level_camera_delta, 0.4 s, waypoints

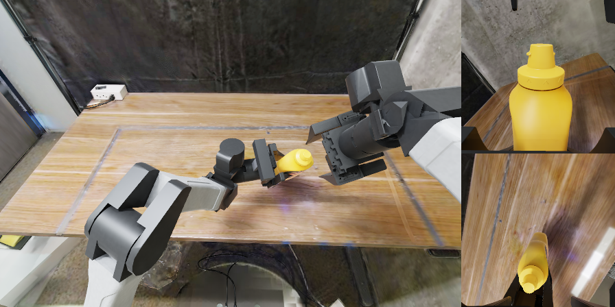R 182 376 341, 5 83 56, 31 52 -80, 74. L 157 504 427, 98 3 22, 19 44 -88, 43. Camera 622, -1 72 69, 100 1 0

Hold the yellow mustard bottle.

R490496522483525536499 L500500500500500500477
